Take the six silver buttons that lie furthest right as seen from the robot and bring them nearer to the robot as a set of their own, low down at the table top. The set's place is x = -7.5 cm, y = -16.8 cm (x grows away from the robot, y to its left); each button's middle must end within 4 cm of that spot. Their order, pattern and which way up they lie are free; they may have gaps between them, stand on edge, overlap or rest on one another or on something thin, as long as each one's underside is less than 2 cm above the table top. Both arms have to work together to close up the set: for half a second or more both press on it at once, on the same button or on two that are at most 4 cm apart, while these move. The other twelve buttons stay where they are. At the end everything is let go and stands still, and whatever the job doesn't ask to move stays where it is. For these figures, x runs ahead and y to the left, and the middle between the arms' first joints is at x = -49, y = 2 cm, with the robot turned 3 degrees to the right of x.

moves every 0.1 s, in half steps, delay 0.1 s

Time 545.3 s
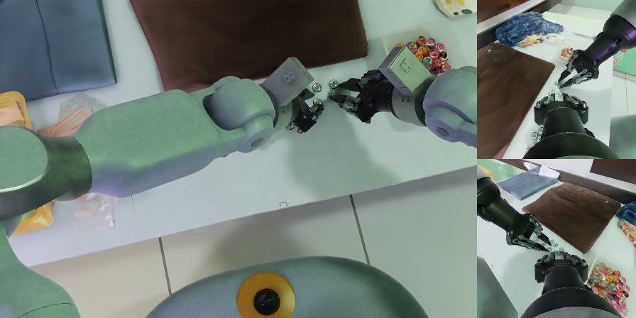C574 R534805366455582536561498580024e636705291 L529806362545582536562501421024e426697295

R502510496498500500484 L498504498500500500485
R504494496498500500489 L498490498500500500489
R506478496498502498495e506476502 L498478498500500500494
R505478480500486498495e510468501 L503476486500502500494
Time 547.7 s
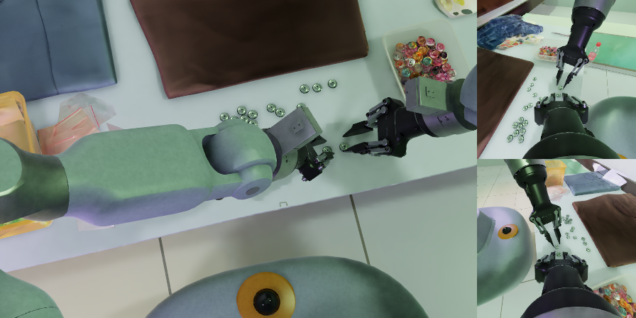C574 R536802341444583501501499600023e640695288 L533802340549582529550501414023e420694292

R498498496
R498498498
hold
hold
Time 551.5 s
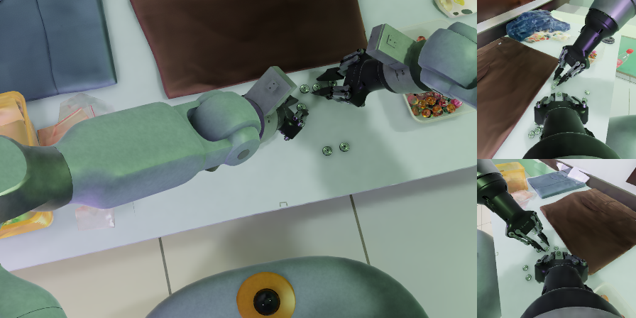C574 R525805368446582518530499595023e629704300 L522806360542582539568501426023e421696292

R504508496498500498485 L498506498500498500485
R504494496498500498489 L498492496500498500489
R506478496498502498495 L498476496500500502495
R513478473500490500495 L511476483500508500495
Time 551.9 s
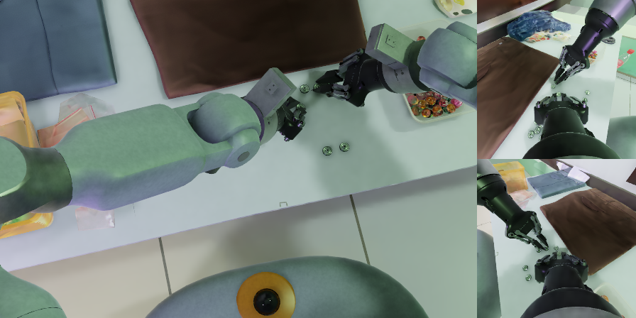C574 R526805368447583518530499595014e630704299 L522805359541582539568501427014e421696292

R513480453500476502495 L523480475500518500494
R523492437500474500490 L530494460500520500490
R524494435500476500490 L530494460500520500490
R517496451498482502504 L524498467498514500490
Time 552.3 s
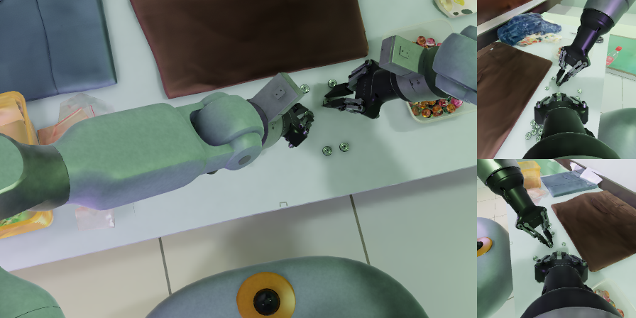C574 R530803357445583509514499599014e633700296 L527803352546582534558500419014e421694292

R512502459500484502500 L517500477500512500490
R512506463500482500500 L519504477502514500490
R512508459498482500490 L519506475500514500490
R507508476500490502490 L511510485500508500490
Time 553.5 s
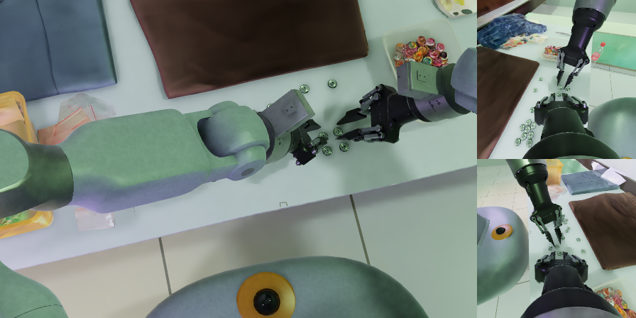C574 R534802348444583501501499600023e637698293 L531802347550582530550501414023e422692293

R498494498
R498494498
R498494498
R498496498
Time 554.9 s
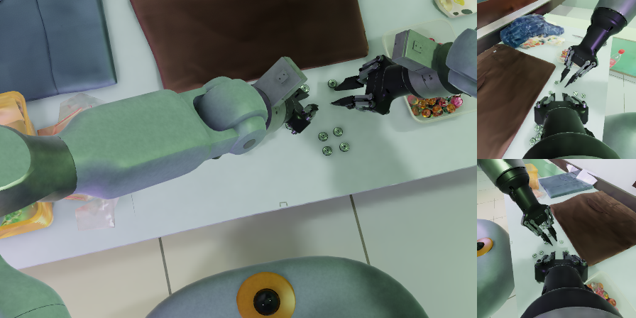C574 R532801364445582514523499597023e634700295 L526801362544582537564501423023e423693294

R498510532500512498500 L488512529500490500500
R499508526500510498500 L493508524500492500500
R499506520500506500500 L493508518
R501506512 L497504512
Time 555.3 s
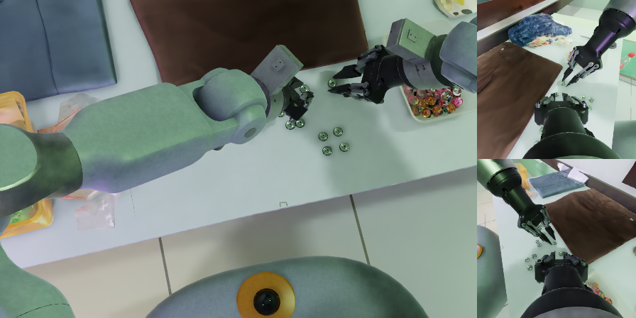C574 R532802368446583517529499596023e632701297 L524802366542582539568501426023e425695294

R502510506 L500508506
R500512504 L502512502
R500516504 L500516502
R502514504 L498514502
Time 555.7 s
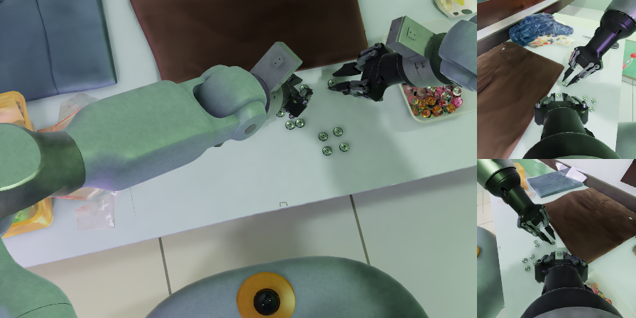C574 R532804370446582517529499596023e631702298 L524803368542582540568501427023e425695295

R502514502 L498514502
R502512502 L500512500
R500510500 L500510500
R502506500 L500506500
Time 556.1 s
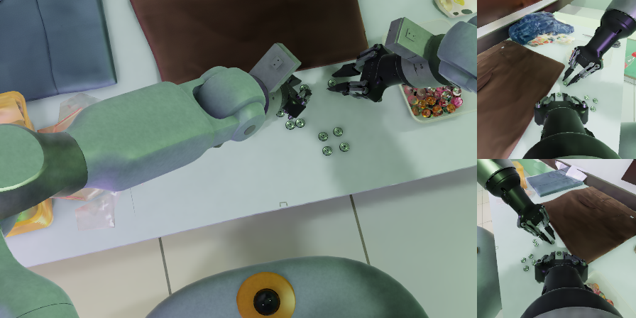C574 R532805370446582517529500596023e631703298 L523805368542582539568501427023e426696295

R500504500
R502504500
R502504500
hold
hold
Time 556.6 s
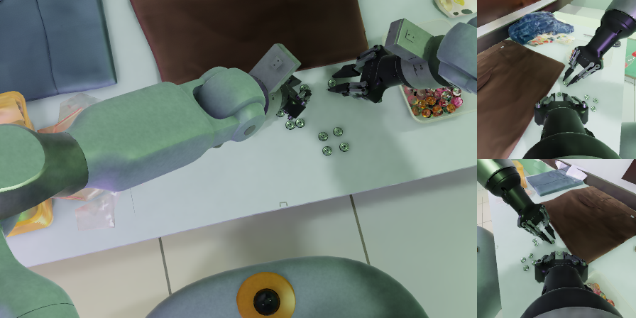C574 R532806370446582517529499596023e631703298 L523805368542582539568501427023e426697295

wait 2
R502504500 L500504498
R504508500 L498506498
R504508500500502500485 L498506498500498500485
R504508498500502500485 L498506498500498500485
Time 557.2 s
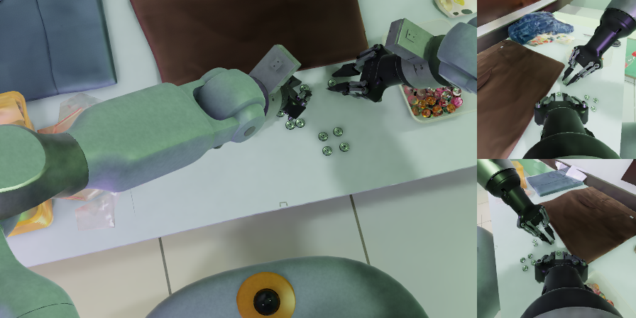C574 R532806370446582518530499596019e631703298 L524806368542582540568501427019e426697295

R504494496500500498490 L498492498500498500490
R506478496500500498495 L498476496498500500494
R503478484500488500495 L505476484498510500494
R498482472500478502495 L511480477500518500494
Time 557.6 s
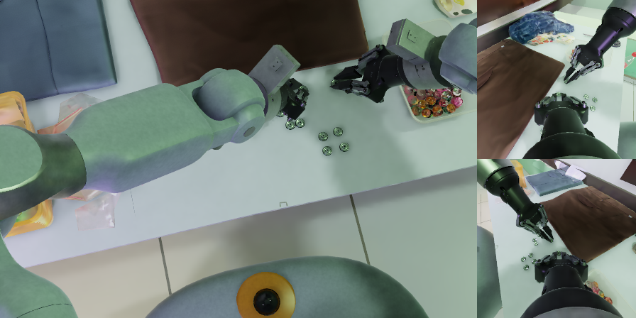C574 R533804369446582516527499596014e632702297 L524803367543582538566500425014e425695294

R498490464500474500490 L512494463500520500490
R502494462500474500490 L512496457500520500490
R498504464500472500504 L512506459500520500490
R500514466500472500500 L512516465500522500490
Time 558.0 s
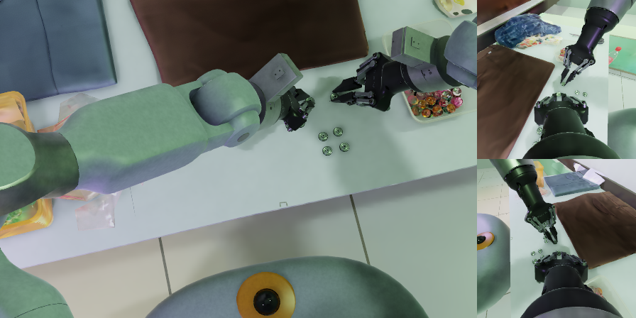C574 R532803361444582507510499599014e632700298 L526803360547582533556500417014e424693294

R499516474500484500500 L508518470500512502490
R501512478498496500490 L505512480
R501506478 L507506478
R503502476500500500504 L507504474e490514491
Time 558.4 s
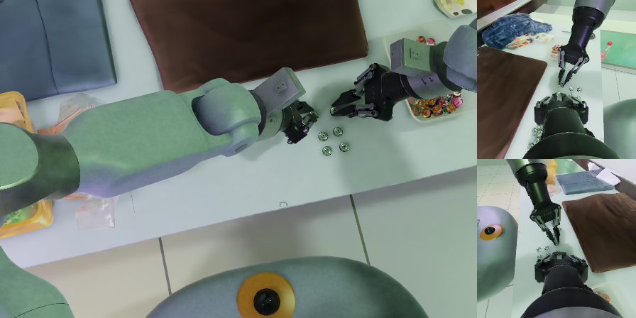C574 R532806357443582501501499600014e632700298 L528806355549582530550501414014e424693294

R505502476 L507500476e490512491
R505502476 L509500478
R503502482498500500490 L507500484
R503502484 L505500486
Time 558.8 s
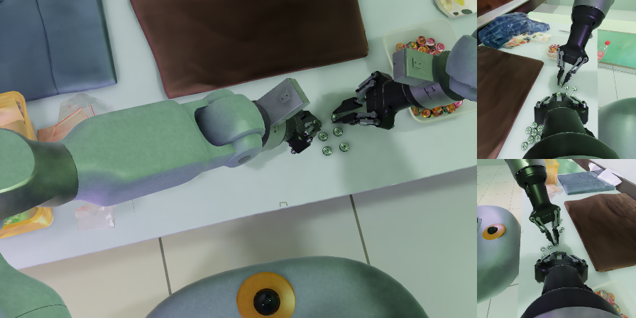C574 R533806354443582502501498600014e633700296 L529806352549582530550501414014e423695293

R503502484498500500504 L505500486
R503502484 L505500486
R501502484 L505500488
R499502484500500500490 L507500488
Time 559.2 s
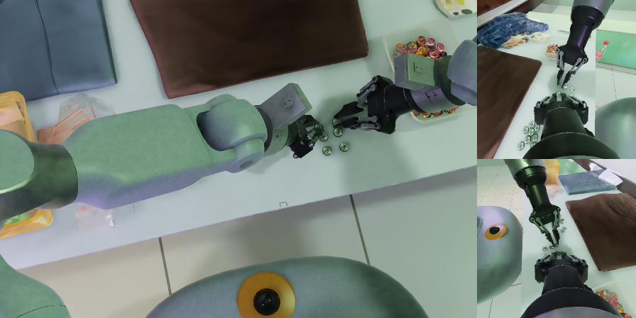C574 R533806352443582502501498600014e634699295 L530806350549582530550501414014e423695293

R499502484 L509500488
R499502484498498500504 L509500490
R499502488 L506500492
R500502492 L502500494
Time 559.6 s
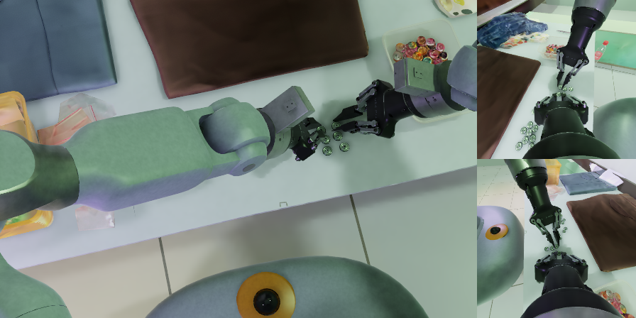C574 R533806350443582502501498600014e635699294 L531806349549582530550501414014e423695293

R500502492498500498490 L502500494
R500502492e502508494 L502500496
R500502494498500500504e502508494 L502500496
R500502496
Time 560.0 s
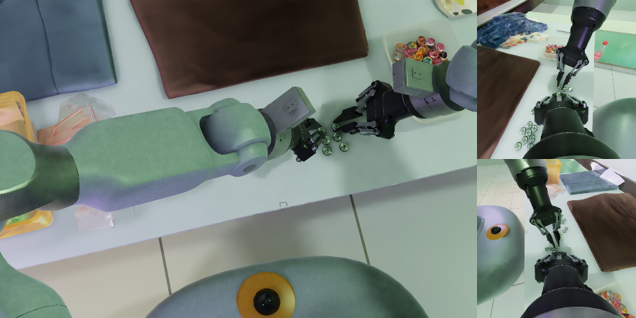C574 R533806350443582502501499600014e635700294 L531806349549582530550501414014e423695293

hold
R502502500500500498490
R502500502500500498514 L500498502500500500514
R502496504500500500506 L498496504500500500505
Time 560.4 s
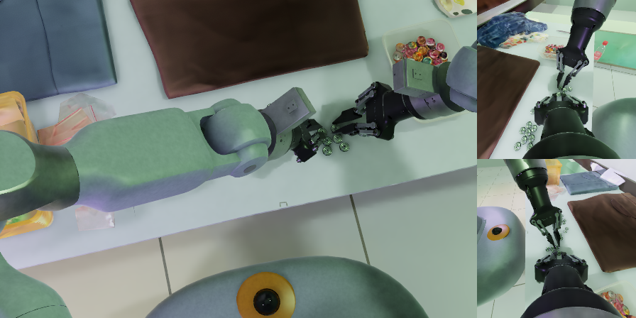C574 R533806349443582501501499600015e635700294 L531806348549582529550501414015e423695293

R502488506 L496486508
R502478508 L493478512
R509452513 L485452509
R513430513 L480436501
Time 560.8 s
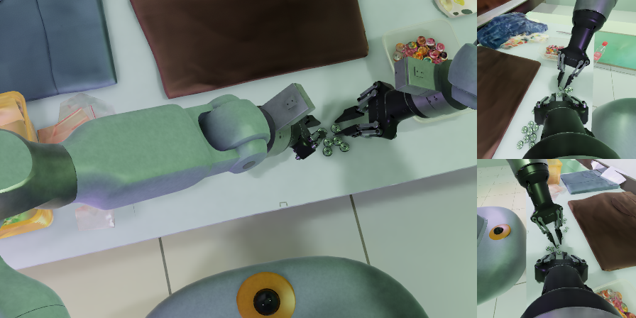C574 R534803349444583500500501600020e637698292 L530802349549582529550500414019e421692292

R529414514504500502535 L470420490502500498535
R539408512504500502535 L463414480502502498535
R527438513504502500526 L475444487502502500526
R503470512504502500508 L494476498502500500509
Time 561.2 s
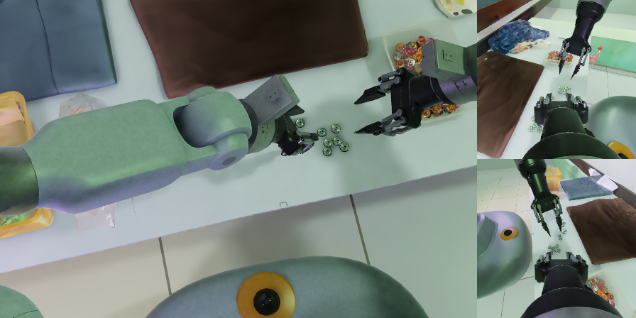C574 R541791350444583500501500600050e640693288 L524790346549582529550501414049e414685289

R492488504
R494490506
R496492506
R496492508
R498494506
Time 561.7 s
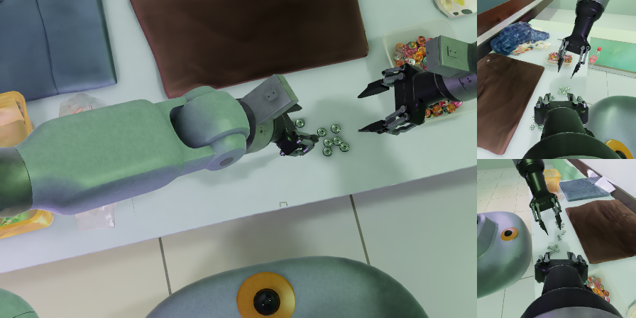C574 R541789350444583501501499600054e641692287 L524788346549582530550501414054e413684288

R498496504
hold
hold
hold
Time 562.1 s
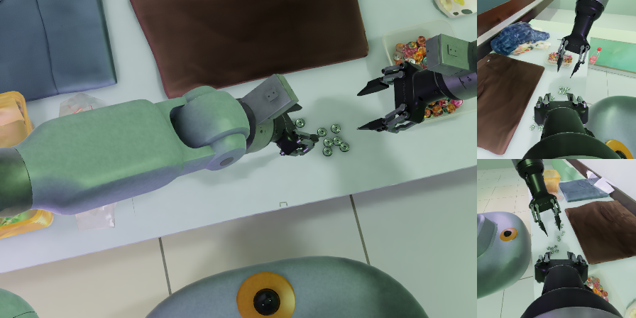C574 R541788351444583501501499600054e641692287 L524788346549582530550501414054e413684288

hold
hold
hold
hold
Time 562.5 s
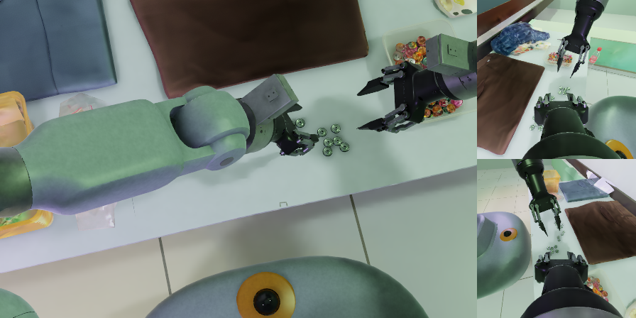C574 R541788351444583501501499600054e641692287 L524788346549582530550501414054e413684288

hold
hold
hold
hold
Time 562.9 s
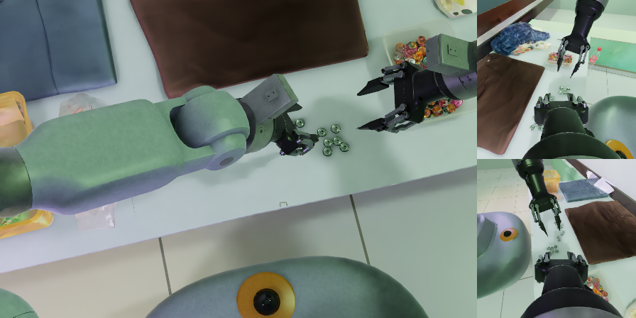C574 R541788351444583501501499600054e641692287 L524788346549582530550501414054e413684288

hold
hold
hold
hold
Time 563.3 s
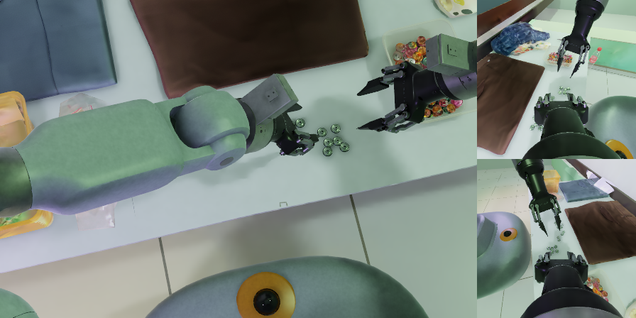C574 R541788351444583501501499600054e641692287 L524788346549582530550501414054e413684288

done
